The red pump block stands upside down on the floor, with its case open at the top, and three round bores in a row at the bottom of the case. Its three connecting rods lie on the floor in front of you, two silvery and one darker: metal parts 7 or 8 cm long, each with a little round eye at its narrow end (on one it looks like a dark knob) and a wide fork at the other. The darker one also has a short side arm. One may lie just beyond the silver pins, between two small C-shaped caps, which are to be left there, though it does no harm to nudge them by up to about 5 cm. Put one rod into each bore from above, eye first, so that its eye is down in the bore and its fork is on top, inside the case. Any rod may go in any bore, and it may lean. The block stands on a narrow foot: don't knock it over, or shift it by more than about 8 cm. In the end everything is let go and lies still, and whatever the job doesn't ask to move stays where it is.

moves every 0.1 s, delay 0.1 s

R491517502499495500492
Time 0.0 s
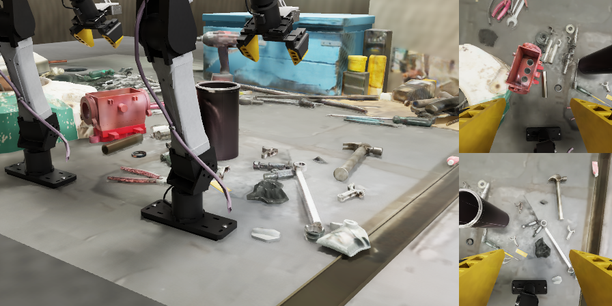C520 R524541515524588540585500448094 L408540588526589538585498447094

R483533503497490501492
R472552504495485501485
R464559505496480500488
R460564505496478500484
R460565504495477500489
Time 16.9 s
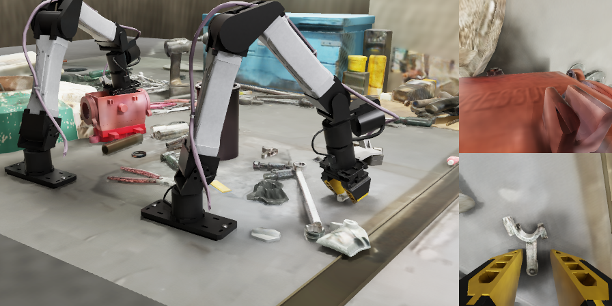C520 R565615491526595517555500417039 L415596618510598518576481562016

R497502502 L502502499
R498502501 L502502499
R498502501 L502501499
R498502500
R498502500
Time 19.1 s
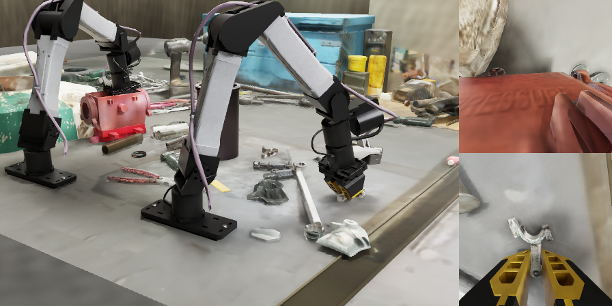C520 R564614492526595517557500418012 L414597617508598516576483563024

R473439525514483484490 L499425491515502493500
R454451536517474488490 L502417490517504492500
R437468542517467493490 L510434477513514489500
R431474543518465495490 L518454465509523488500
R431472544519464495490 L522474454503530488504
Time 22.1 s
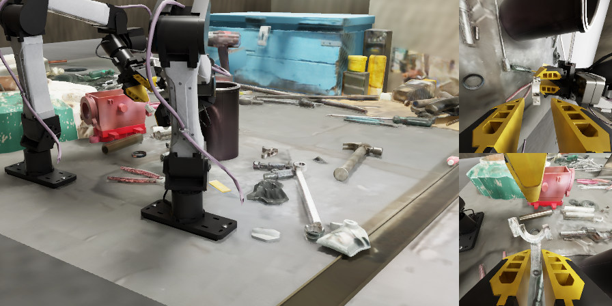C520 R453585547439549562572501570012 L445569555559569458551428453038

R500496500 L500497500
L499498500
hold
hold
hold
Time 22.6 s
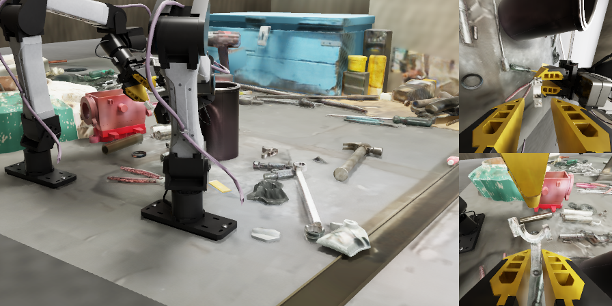C520 R452583548438547563571500570012 L445568555559569458550428452038

hold
hold
L503505497
L506509494
L508513489
L509515487498498502500
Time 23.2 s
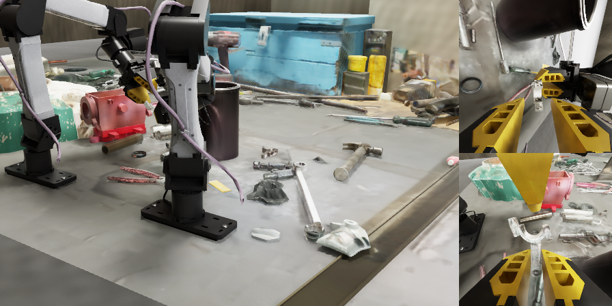C520 R452583547438548563571500570012 L447570554560569459548428450038

L509515488497498502500
L509514490496497503500
L507512493497497503500
L505510494497497504500
L502506497497497504500
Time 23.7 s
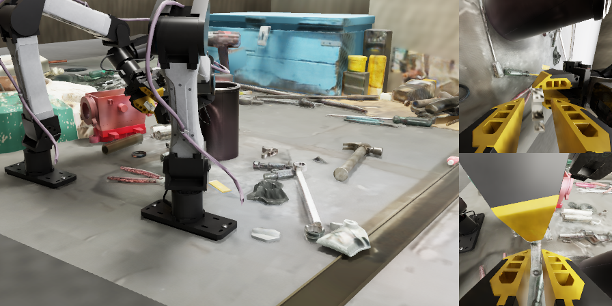C520 R453583548439548563572500570012 L451576550561568458547427450038

L501504499498497503500
L500503501499498503500
L499503501499498503500
L499502501500498503500
L499502501
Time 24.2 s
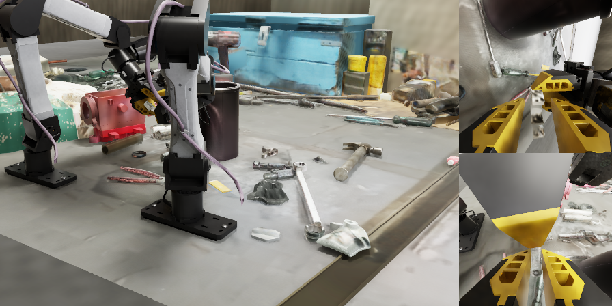C520 R453583548439548563572500570012 L451576549561568458548427452038

L499502501
L499502501
hold
hold
hold
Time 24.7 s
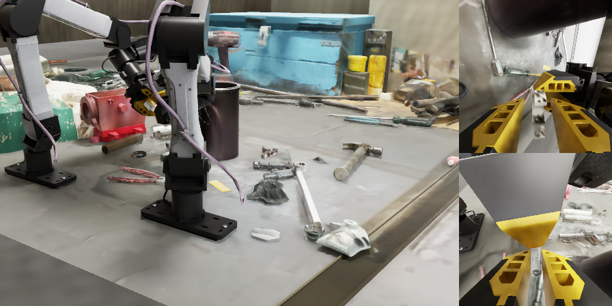C520 R453583548439548563572500570012 L451577549560569459550428452038

hold
hold
L500499500500501499462
L500499500500501499462
L500499500500500499484
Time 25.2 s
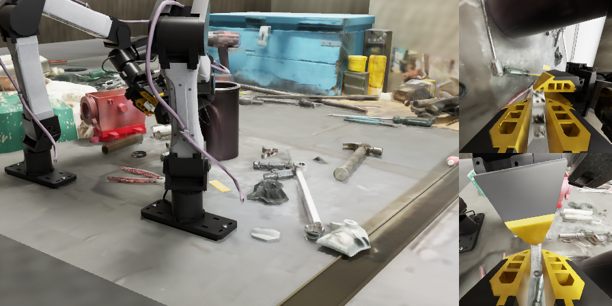C520 R453583547439548563572500570012 L451577549559569459550428452016

L500499500499500499485
L500499500499500499485
R500500500500500501527
R500500500500500501527
R500500500500500501519
hold
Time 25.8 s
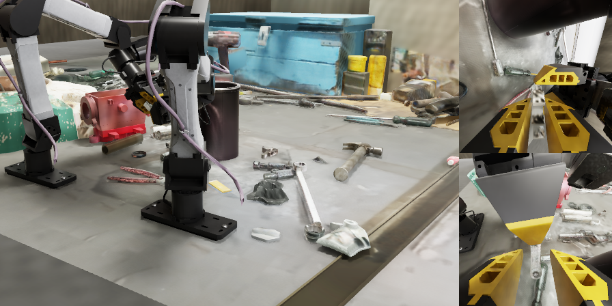C520 R452583548439548563572500570038 L451577549559569459551428452016

hold
hold
R509494492 L493489504
R517486484 L485478510
R533481477495508499500 L478469525504491504490
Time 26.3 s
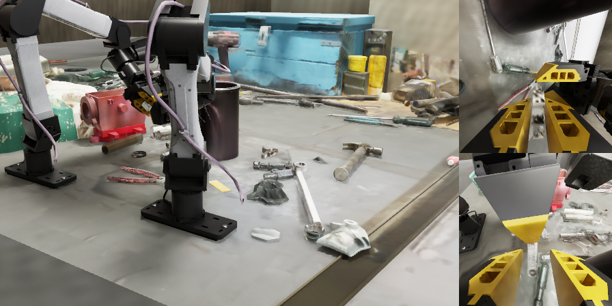C520 R453582546438548562571502570038 L449577548557569456552428455016

R545481477492514498500 L477462539509483506490
R549489481488520497506 L474469542510476512490
R549495486486522496506 L471476543510472516490
R550501488483524495505 L469482542508469520490
R552504488482527495500 L467484542507466522490
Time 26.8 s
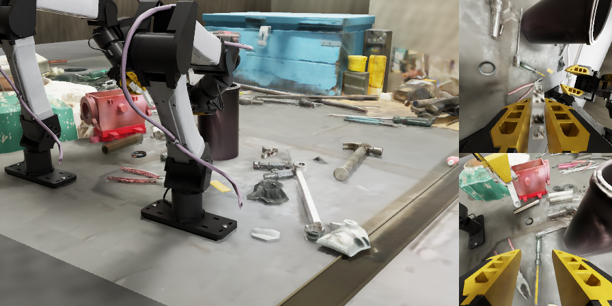C520 R470576535452560564585514551044 L439566559557577472569436466016

R554506490481528495500 L466484543508465522490
R555508491479529496500 L463484544508464523490
R557512496478529496505 L461485545508463523490
R558518499477530497505 L460487547508463523490
R560524507476530497500 L458493549507462524490
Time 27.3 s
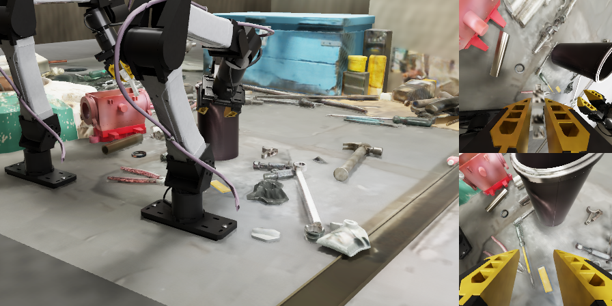C520 R490576532477576560597518515049 L427560572542591497591458494016

R562527513475531497500 L455497550507462525490
R564533525475531497500 L453499550507462525490
R564537533475531497500 L451499550508462525490
R557540538477528498500 L450504550507462525490
R548540540480525497500 L449508550506462525490
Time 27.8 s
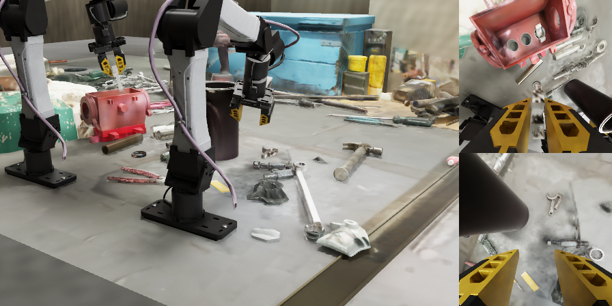C520 R513585544496591541596515476050 L414560587515598512593482532016

R533537537485519497500 L457519542504468522490
R519534536489514497500 L465527535502474518490
R509528527491509498500 L475525526502481513490
R505524520493507499500 L479526520500485511490
R503518508494505499500 L483519511499490509490
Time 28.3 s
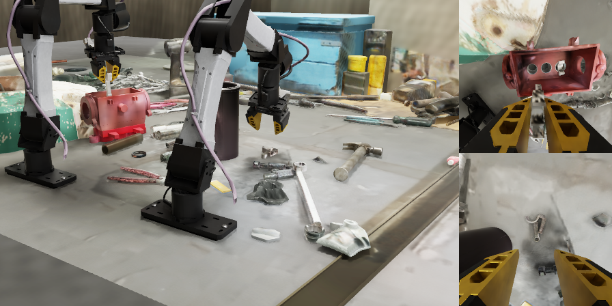C520 R524596561503595530590510457050 L404568599494599513581497558016

R502514501494504499500 L486508509502493508490
R501512497494502499500 L487503508503494507490
R500513496494501499500 L487502508503495507490
R500514496494501499500 L488502507502495507490
R499515496494501499500 L488502507502496507490
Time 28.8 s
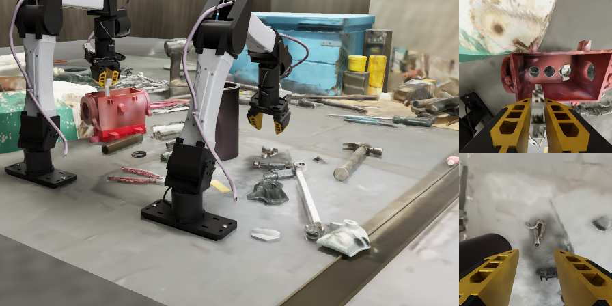C520 R525596563505596529588509454050 L403571600492599511579500561016

R499512496496501500500 L489502507502496506490
R500506497 L492502505501498504490
R500503497 L495500503501499503490
R500503498 L498500501
R500503498
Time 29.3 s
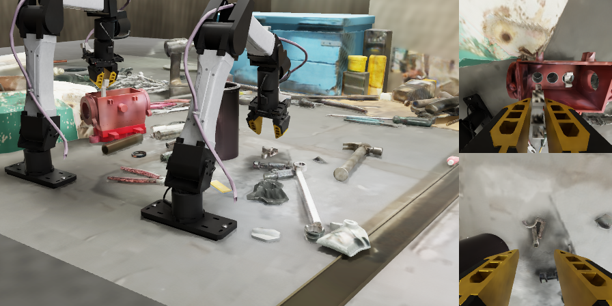C520 R525599563505597525588507453050 L400572602486598512577503564016

R499503498
R499502498
R499502498
R499502498
R499502498
R500502498
hold
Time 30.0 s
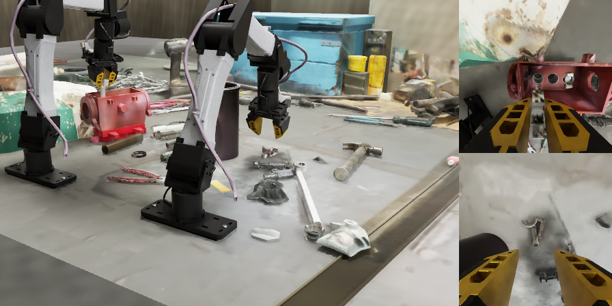C520 R525599562505597525588507453050 L400572602485598512576503564016

hold
hold
R500507501499500500500 L500509502497500500490
R500514502498499501500 L499518503494501501490
R500523503496499501500 L499526503491501502490
R500527504496498502500 L498528502490501503490
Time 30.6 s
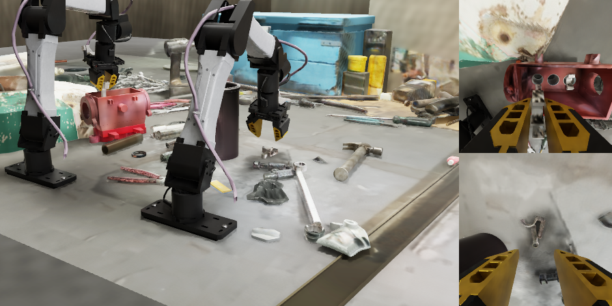C520 R525602562504597523588507453050 L400575603484598509576506564016

R501524505497498501500 L498527501490501503490
R501519507 L498525501491501502490
R501514508500498500500 L498523500492501502490
R500513507 L498521500492500502490
R500512506499498500500 L498520499492500502490
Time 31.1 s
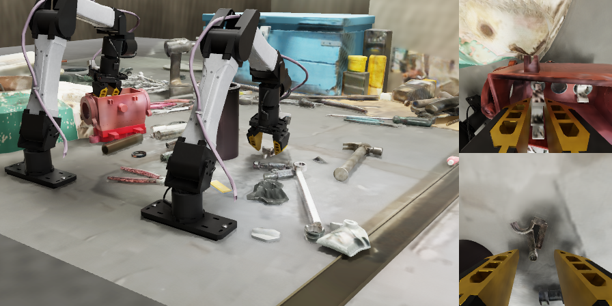C520 R525612563502598519588507453050 L400586604479598498576518562016

R500509506 L498520500493500501490
R500504506 L497517500494500501490
R500501507 L497516501495500501490
R500501506 L496514500495500501490
R500501506 L496512500496501500490
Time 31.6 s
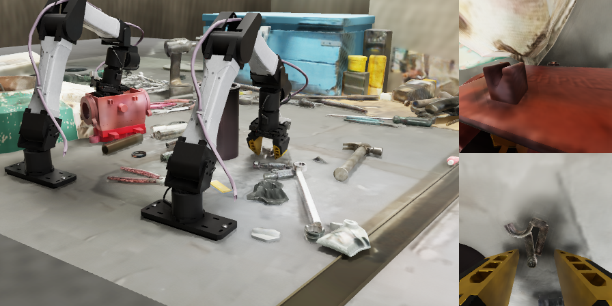C520 R525615562501599517588507453050 L400594604476597490575525561016

R500501507 L497508499496501500490
R500501506 L498504499
R500501506 L498502499
R500501504
R500501503
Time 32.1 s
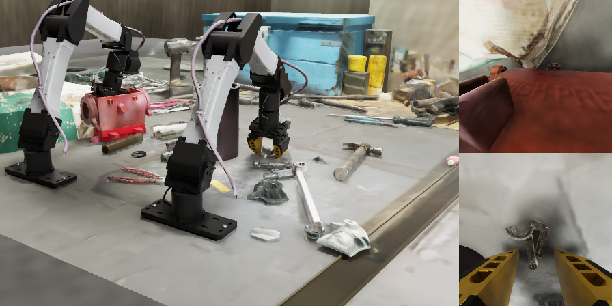C520 R525615563502598518588507453050 L400596604476596487575527560016

hold
hold
hold
hold
hold
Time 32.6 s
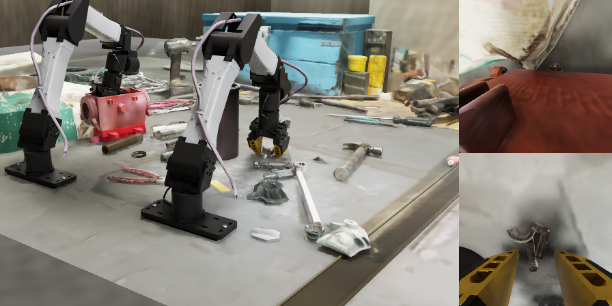C520 R525615564502598518589506454050 L399597604476596486576527559016

hold
R499500499500501500460 L501499500501500499514
R499500499500501500460 L501499500501500499508
R498500499500500501470 L501499500500500500505
R498500499500500501478
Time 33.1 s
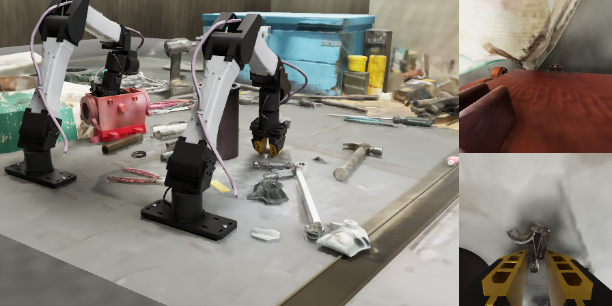C520 R525615564503598518589506454022 L399597604476596486576527559025

R498500499500500501478
R498500499500500501478
R498500499
R500486502504500499490 L503489501504500498500
R502472504507500497490 L504479502507500497500
R499454490512498496490 L506459503513500495500
R496436477517496494490 L508440504519500493500
R485432460519491494490 L513428499522503490500
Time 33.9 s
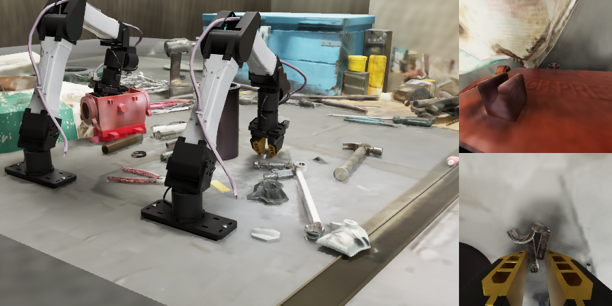C520 R523613561502598520589507456022 L400592605478597492576522561023

R476439452519487495490 L517426492522506487500
R469455441515484497490 L526448478513515484500
R465466439514482497490 L531469468505523482500
R460468444516480497490 L534487460499529481505
R456467450518477497490 L535497456496532481505
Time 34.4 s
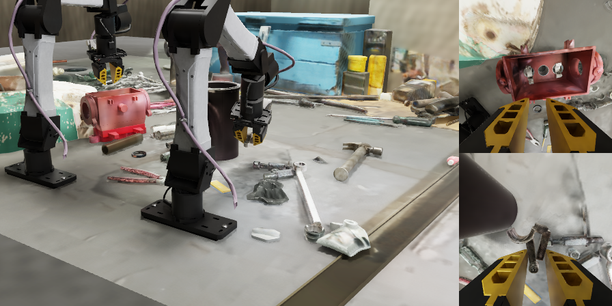C520 R509597538498593537596512473022 L407568600498599515585494552024

R451470469519473498490 L537497456496533480506
R447475484520471498490 L538495455497534479500
R446481503520469499490 L539495454497535479505
R444483514520468499490 L538495453497535479500
R446484522520469500490 L538494454497535478500
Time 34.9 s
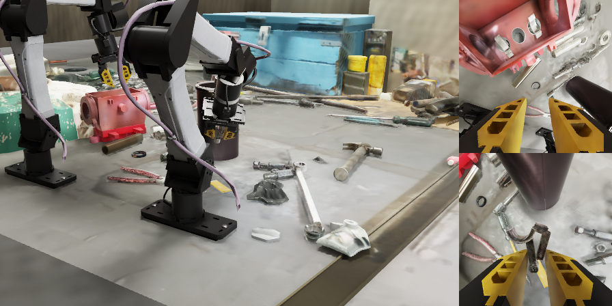C520 R489590529483583553599513510022 L419567585525597506595474517032

R446486523520470500490 L537494454497534478500
R446486524519470500490 L537493453498534477505
R446489523517470501490 L537492452498534477505
R449492521515471501490 L536495454498534477505
R453491519515473501490 L535498456497534477500
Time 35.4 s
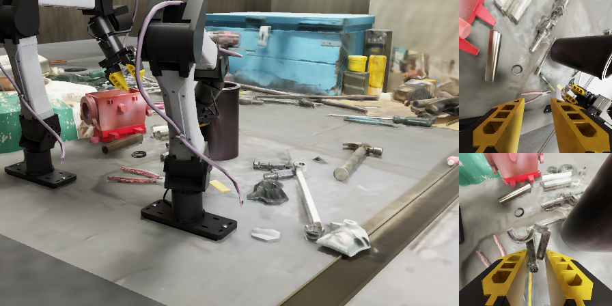C520 R467587541459569560585506552022 L432565569547587487585451481038

R462489515514478500490 L531504461497533478500
R471485514513483500490 L528509466497531478500
R484483510510489500490 L523512474496526482500
R493482509508494500490 L517513478496521485500
R498480509508497500490 L511507484498514489500
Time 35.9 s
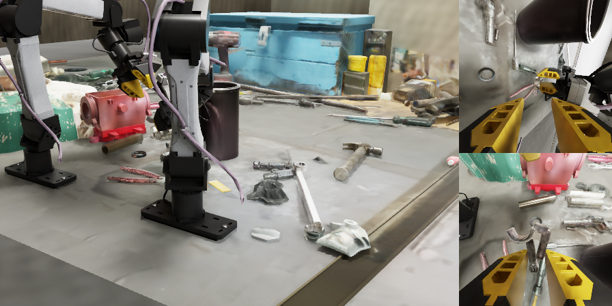C520 R454589545444563553570502571022 L443567558557574466560433456040

R499480508508498500490 L507503488498509493500
R499480508507499500490 L504502491498505495500
R500481508507499500490 L503503492498504497500
R500483507506499500490 L503503492497503497500
R500488504505500500490 L502503492497502498500
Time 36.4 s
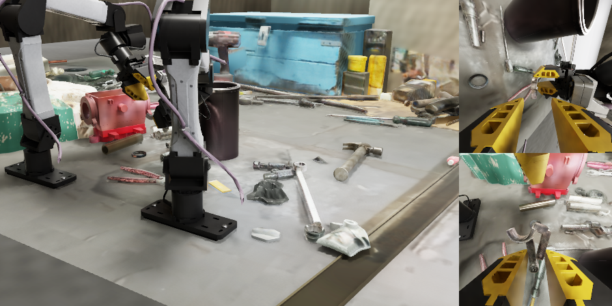C520 R453587547443562554569499573022 L444568556559571461552430451040

R500491502504500500490 L502503494498502498500
R501494500 L501501496
R501497499 L500500498
hold
hold
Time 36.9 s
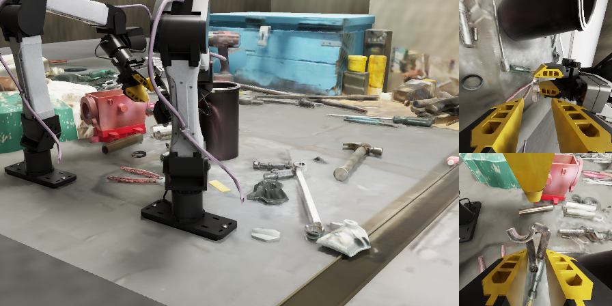C520 R453584548443559557568496573022 L445568555560569458549428452040

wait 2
L504507497
L507514494
L511518490
L512517488499497502500
L510512490498496502500
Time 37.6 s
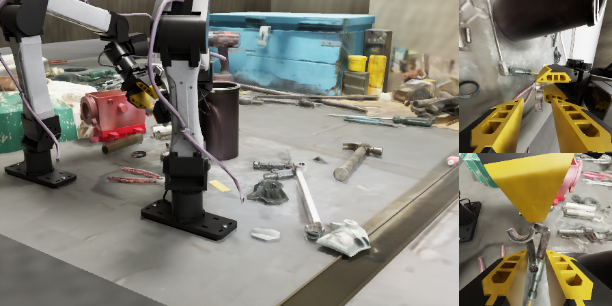C520 R453584548443559557568496573022 L448574553560568458547428449040

L506508492498496503500
L502502497499496503500
L500499500501497502500
L499498502501497501500
L499498502502497501500
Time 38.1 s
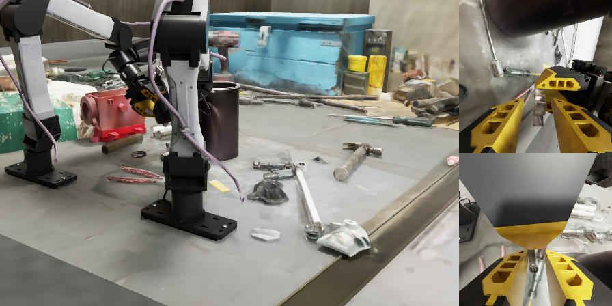C520 R453584548443559557568496573022 L451578550559568457548427452040

L499497502502497501500
L498496502502498501500
L499497502
L499499502
hold
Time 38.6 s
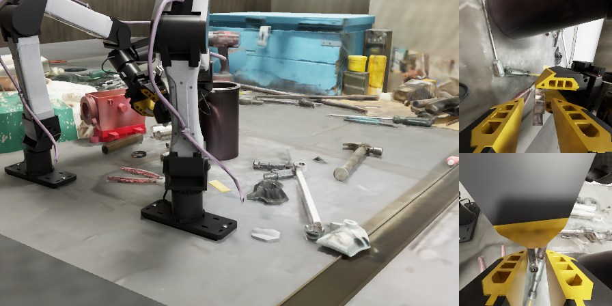C520 R453584548443559557568496573022 L451577550560568458549428452040

hold
hold
hold
hold
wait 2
L501499500500500500461
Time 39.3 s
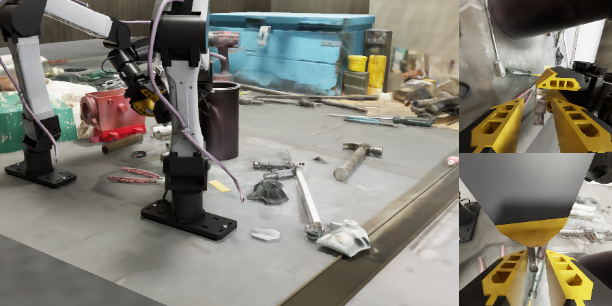C520 R453584548443559557568496573022 L451577550560569459550428452040

L501499500500500500461
L500499501501500500484
L499501502501499501486
L500501502501499501486
L500501502501499501486
R500501500499500500518 L500501502
R500501500499500500518 L499501502
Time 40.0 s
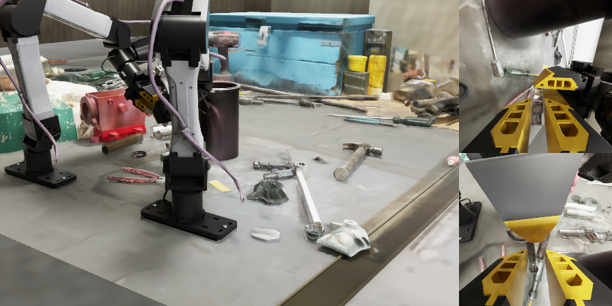C520 R453584548443559557568496573023 L451577550560568458549427452015

R500501500499500500514
L501498499
L502497498
L502497498
R506493495 L495486503
R512485489 L487476508
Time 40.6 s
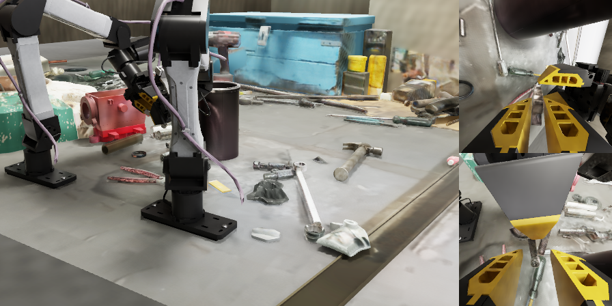C520 R453585547443560555568498573039 L450578550558571460552430452015

R520472485503500500500 L480467521502493500490
R524460485507500500500 L477465534505485502490
R524456486508499500500 L474471537506478507490
R522458486508497499500 L473479539506473511490
R516465490508496499500 L472486538504470514490
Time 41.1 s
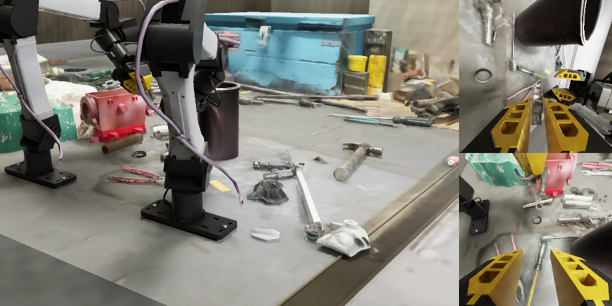C520 R462577537444563554570502571039 L441565560561574471563433460015

R512471494508496499500 L471488539502467516490
R506480499507497499500 L469489540501466517490
R503486502506498499500 L468489541502465517490
R501490503505499499500 L466492542502465517490
R502491503504499500500 L465495543502464517490
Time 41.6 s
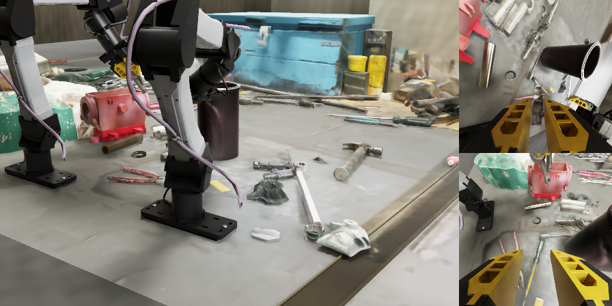C520 R465571534442561554568499573039 L432558574554584499583446487015

R502491503503500500500 L463500545501464518490
R502492503 L461505547500463518490
R501496501 L459509549500463519490
L457510549500463519490
L458519547500464519490
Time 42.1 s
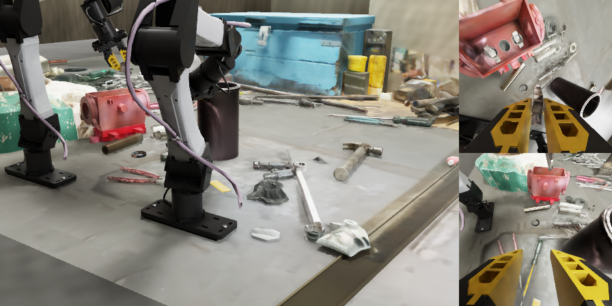C520 R466569535442559556568497573039 L420556591534592521589462523015

L459527545499464518490
L468536535497471515490
L476541526496478512490
L483538514495485509490
L485538506493489508490
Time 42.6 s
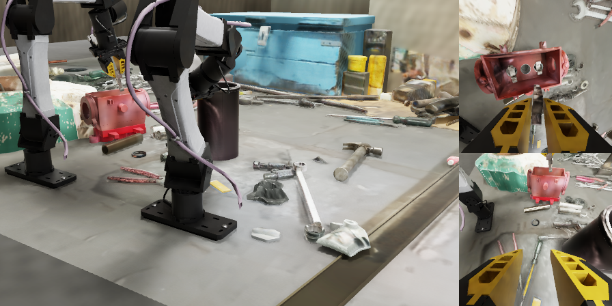C520 R466569535442559556568497573039 L411564605512595528581474553015

L487529503494492507490
L489521503496495506490
L489516502497496506490
L490515502497497505490
L490515501497497505490
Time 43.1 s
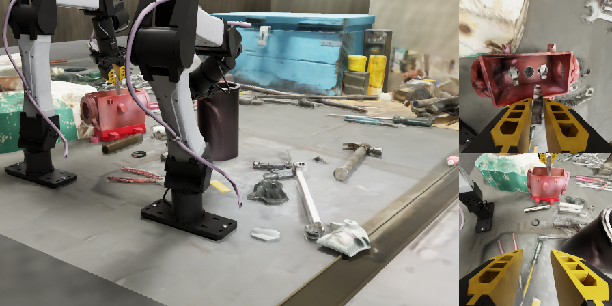C520 R466569535442559556568497573039 L410569605509596526578478558015

L490515501497498505490
L492513501497498505490
L495508501498499503490
L497503500
hold
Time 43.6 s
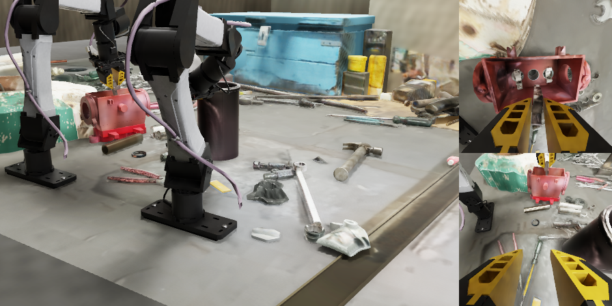C520 R466569535442559556568497573039 L408572606504597523578483560015

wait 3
L500508502498500500490
L499516505495500501490
L500524507493500501490
L501528507491501501490
L502525506493501501490
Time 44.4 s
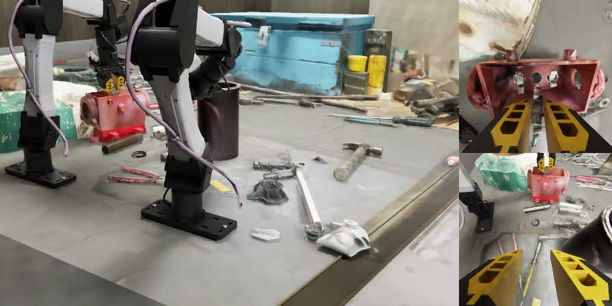C520 R466569535442559556568497573039 L407578607501598518577488562015

L504522505494502500490
L505520504494502500490
L504520503494502500490
L505519503494502500490
L505517503495502500490
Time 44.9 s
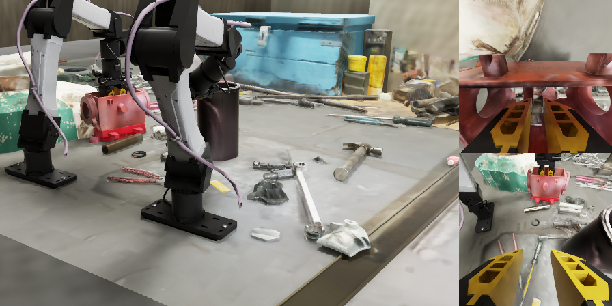C520 R466569535442559556568497573039 L407588609498600508577496563015

L505516503495502499490
L505515502496502499490
L505512502496502499490
L505510501497502499490
L504507501498502499490
